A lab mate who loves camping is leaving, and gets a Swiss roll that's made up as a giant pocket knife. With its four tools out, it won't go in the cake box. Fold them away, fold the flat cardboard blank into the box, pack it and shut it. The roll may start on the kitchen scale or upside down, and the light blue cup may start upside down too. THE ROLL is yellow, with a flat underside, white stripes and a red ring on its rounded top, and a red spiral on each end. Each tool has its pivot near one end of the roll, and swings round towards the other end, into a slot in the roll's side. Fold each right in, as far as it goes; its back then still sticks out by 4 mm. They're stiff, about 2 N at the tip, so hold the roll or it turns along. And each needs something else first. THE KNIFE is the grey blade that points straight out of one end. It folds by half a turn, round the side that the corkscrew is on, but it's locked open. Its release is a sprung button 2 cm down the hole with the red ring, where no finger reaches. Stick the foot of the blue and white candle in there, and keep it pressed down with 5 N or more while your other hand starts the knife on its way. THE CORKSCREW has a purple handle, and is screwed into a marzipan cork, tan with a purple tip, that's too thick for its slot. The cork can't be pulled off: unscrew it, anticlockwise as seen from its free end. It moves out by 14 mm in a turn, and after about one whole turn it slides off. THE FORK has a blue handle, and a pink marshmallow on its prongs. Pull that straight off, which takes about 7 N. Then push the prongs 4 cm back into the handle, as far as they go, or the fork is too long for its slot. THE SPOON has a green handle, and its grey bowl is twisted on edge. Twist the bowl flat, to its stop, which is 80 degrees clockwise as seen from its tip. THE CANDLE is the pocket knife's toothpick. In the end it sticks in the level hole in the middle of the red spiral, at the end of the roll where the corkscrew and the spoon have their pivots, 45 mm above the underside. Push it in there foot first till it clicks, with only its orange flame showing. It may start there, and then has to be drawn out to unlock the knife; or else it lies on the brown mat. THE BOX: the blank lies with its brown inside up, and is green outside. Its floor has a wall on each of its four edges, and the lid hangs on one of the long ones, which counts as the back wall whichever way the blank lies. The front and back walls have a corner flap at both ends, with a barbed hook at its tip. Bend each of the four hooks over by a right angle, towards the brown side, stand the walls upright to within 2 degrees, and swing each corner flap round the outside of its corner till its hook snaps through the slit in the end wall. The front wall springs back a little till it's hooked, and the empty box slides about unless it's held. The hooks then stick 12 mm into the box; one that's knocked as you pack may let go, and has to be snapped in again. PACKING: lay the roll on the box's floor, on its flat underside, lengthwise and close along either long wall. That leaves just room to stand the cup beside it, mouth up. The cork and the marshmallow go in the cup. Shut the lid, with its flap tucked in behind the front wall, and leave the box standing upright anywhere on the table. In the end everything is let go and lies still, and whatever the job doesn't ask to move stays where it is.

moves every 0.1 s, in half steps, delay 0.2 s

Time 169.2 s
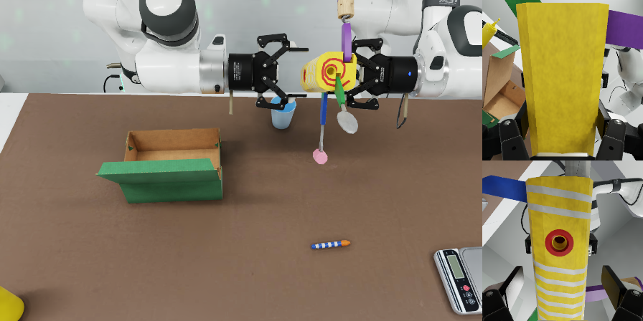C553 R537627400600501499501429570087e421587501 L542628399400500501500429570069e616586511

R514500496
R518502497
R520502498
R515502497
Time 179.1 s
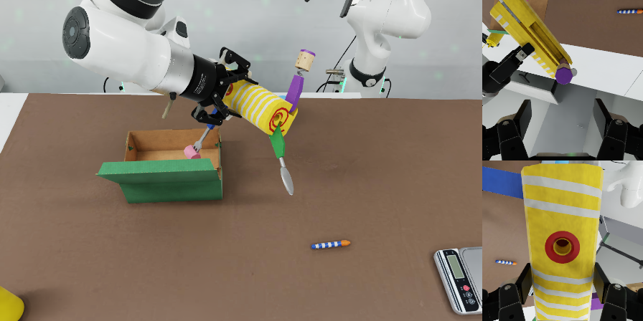C553 R504634387567567531545429555068e415595478 L537598407465564432593531481071e623593546

L479540469499508492500
L479536475501504496500
L482534477
L484534479500500494500
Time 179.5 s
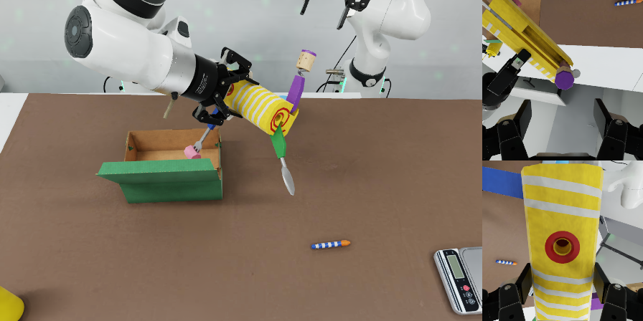C553 R504634387567567531545430555068e416595478 L535602403465565433594525475071e625591541

L484534479501500493500e506490465
L484534479e505490463
L481534479
L484530481
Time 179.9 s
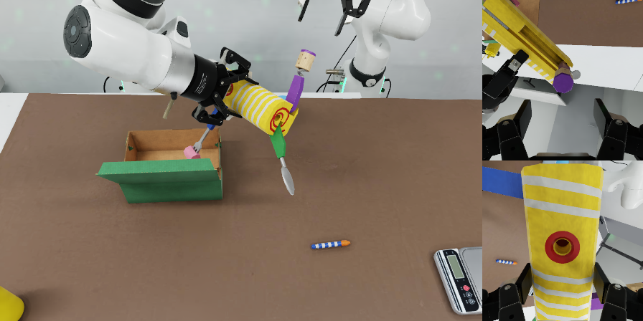C553 R504634387567567531545430556068e416595478 L535604401465565432594524474071e625591539

L487524484
L489520488
L491518489
L489518491
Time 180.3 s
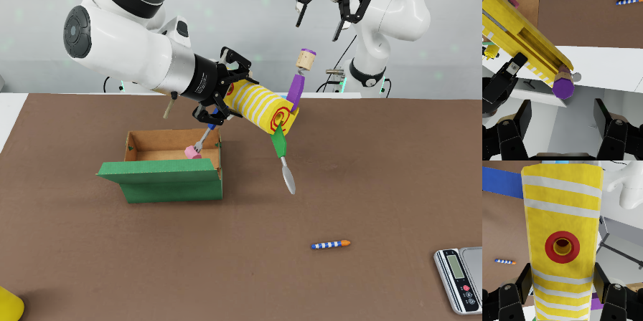C553 R504634387567567531544430556068e416595478 L534606400465565433594524474071e625590536

L489518491
L489518491
L489518491
L489518491
L491516492
L494512492
L497504495
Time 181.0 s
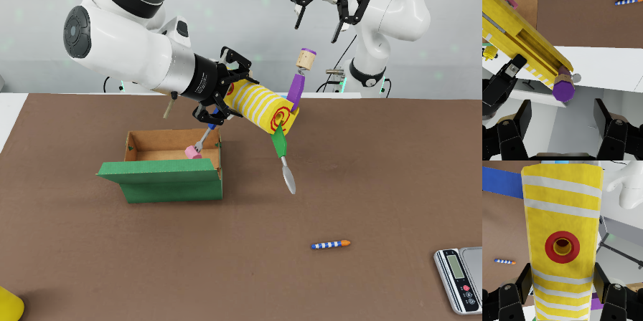C553 R504634387567567531544429555068e416595478 L533607399466566433594522474071e625590536

hold
L501496498
L501496498
L501496498
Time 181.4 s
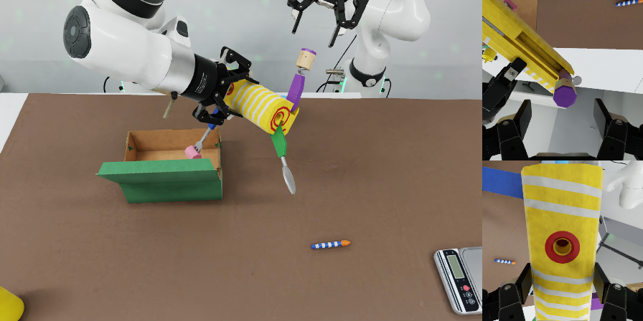C553 R504634387567567532544429555068e416595478 L532608399466566433594522474071e625589534

L501496498
L501496498
hold
hold
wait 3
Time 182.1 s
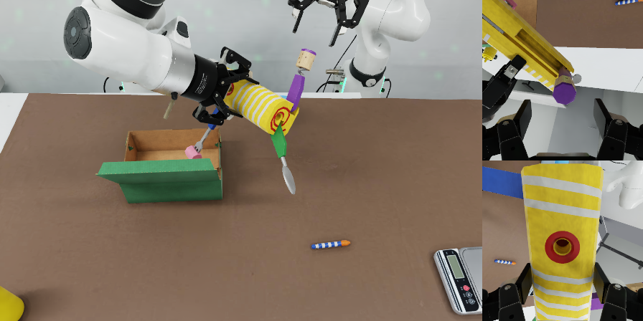C553 R504634388567567532544429555068e416595478 L532608399466566433594522474071e625589534

R502492507
R505486512 L499500502503498500500
R509480521
R509476526 L497500503503496500500
R511476530 L499502504504496498500
R512478529 L498502506504496498500
R511482525 L498502506503496497500
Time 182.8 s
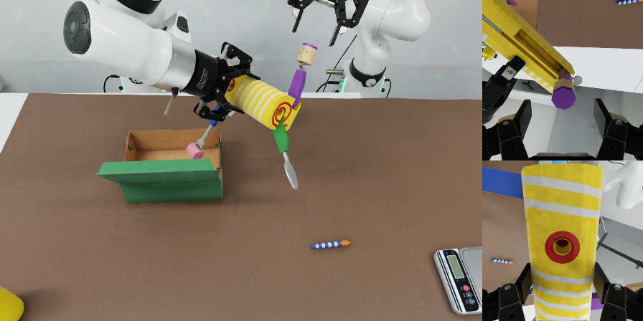C553 R505631389568566532543429556068e416594479 L532607398466566433594523475071e625589534

R509490518 L498502506
R505494512 L499502504e501500496
R505498509503504503490 L500502503503498497460e501500496
R505500507503504503490 L500502503503498497460
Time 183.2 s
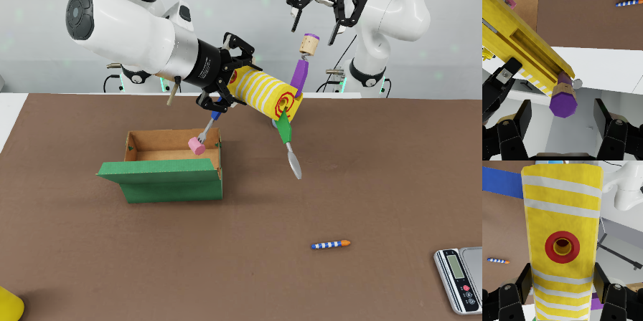C553 R506629392568566531542430557068e416593481 L532607399467566433594523476071e625589534

R505498507503504503490 L503502503504500498460
R503498505503504503490 L503502503504500498460
R503496505 L503504503503500500460
R503496505 L500502503501500498469
